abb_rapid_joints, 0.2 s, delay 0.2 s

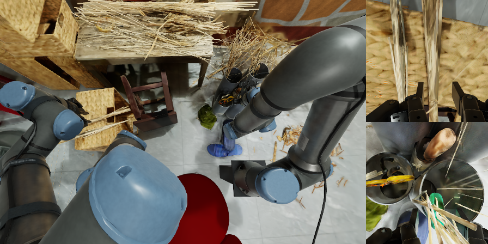R joints -68 -127 -147 17 74 14, 427 -358 312, 30 -18 -94, 5 -98 20, 48. L joints -34 -66 -148 -53 88 -55, 270 447 508, 8 3 -100, 93 35 8, 37. Camera 82 14 1183, 24 -1 -97, 0 -100 1
T_ROB_R: MoveAbsJ [-68.5,-127.2,-147.3,17.3,73.9,14.4], vmax, fine, tool0;
T_ROB_R: g_MoveTo 48.4;
T_ROB_L: MoveAbsJ [-33.8,-65.7,-147.8,-52.8,87.5,-54.7], vmax, fine, tool0;
T_ROB_L: g_MoveTo 36.8;

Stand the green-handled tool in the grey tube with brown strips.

T_ROB_R: MoveAbsJ [-68.9,-128.8,-146.7,18.4,74.1,14.0], vmax, fine, tool0;
T_ROB_R: g_MoveTo 48.2;
T_ROB_L: g_MoveTo 36.2;
